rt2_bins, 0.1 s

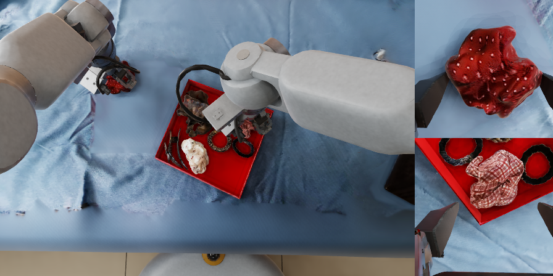R 495 -85 97, 7 -8 -99, 79 62 0, 81. L 620 259 9, 5 7 -100, 57 82 9, 90. Camera 293 -7 856, 19 2 -98, 1 -100 -2

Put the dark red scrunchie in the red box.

0 128 128 128 128 128 128 43 127 128 133 128 128 128 97
